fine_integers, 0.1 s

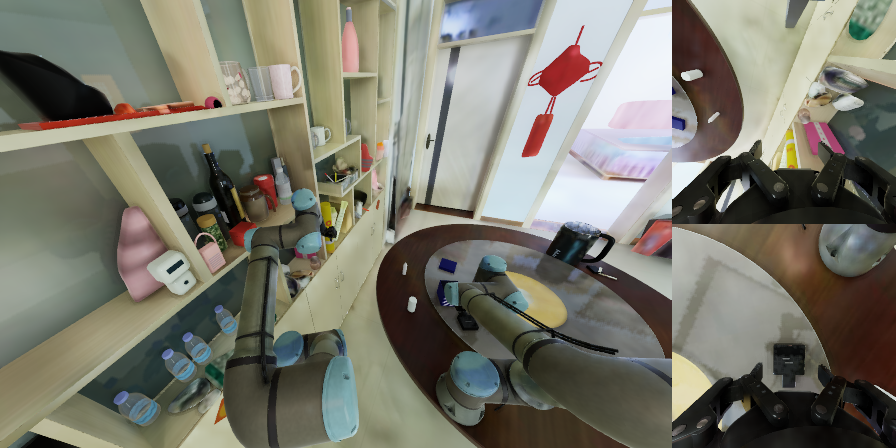R 280 -419 95, 0 0 -100, -11 99 0, 87. L 369 237 422, 48 3 -87, -2 100 2, 88. Camera -338 14 974, 82 17 -55, 16 -98 -8
27955,-41896,9451,1695,-31326,-23,8745,36889,23670,42203,-119,26354,381,8760

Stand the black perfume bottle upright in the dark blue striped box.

28069,-41878,7996,1696,-31329,-31,8746,36889,23670,42204,-119,26354,381,8760
